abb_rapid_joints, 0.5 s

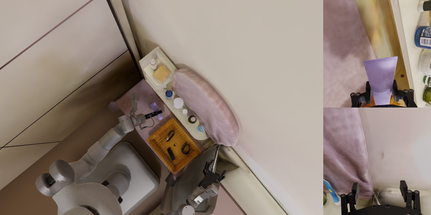R joints 10 7 4 -118 7 53 10, 565 -220 327, 95 16 -26, 16 -99 -2, 71. L joints -8 -2 -3 -97 -91 22 62, 521 187 86, 65 -18 -74, 69 -26 67, 34. Camera 463 77 1577, 7 8 -99, 77 -64 0
T_ROB_R: MoveAbsJ [10.4,7.1,3.9,-117.8,7.4,53.2,9.7], vmax, fine, tool0;
T_ROB_R: g_MoveTo 70.6;
T_ROB_L: MoveAbsJ [-7.6,-2.2,-2.7,-96.9,-90.9,22.3,62.2], vmax, fine, tool0;
T_ROB_L: g_MoveTo 34.3;

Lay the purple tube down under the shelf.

T_ROB_L: MoveAbsJ [-13.4,-3.5,-2.4,-83.4,-99.5,10.9,62.4], vmax, fine, tool0;
T_ROB_L: g_MoveTo 0.0;
